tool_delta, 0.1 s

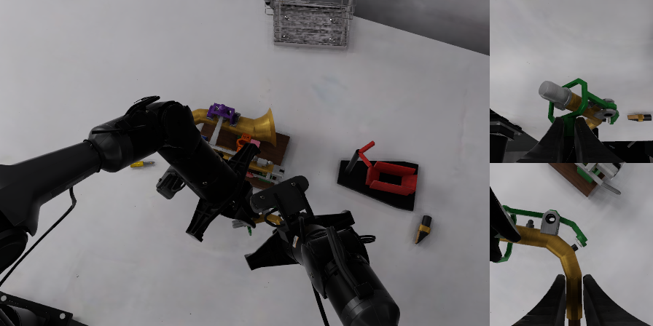R 67 793 176, -15 93 34, 91 0 41, 11. L 5 775 198, 51 79 -34, 53 2 85, 8. Camera 899, 0 94 34, 100 0 0

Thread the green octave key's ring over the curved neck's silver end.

R500500500500500500489 L499499501500500500492
